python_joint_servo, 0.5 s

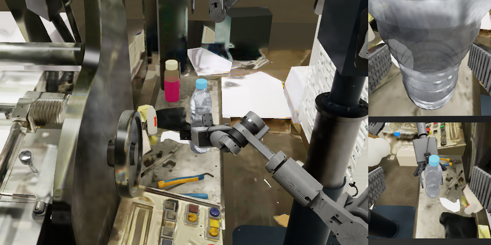R joints -39 87 110 -113 84 120 -19, 375 -62 379, -2 81 -58, 100 3 0, 79. L joints 71 93 -78 -105 -59 65 40, 384 100 74, 20 -86 -46, -97 -23 0, 73. Camera 381 1021 699, 5 -84 -55, -100 -6 0
right.servo_j([-0.675, 1.514, 1.921, -1.972, 1.461, 2.094, -0.337])
right.gripper.move(0.079)
left.servo_j([1.248, 1.627, -1.356, -1.838, -1.026, 1.126, 0.706])
left.gripper.move(0.073)

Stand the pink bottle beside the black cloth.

right.servo_j([-0.676, 1.518, 1.915, -1.969, 1.459, 2.094, -0.338])
right.gripper.move(0.081)
left.servo_j([1.263, 1.569, -1.401, -1.904, -1.083, 1.170, 0.684])
left.gripper.move(0.080)
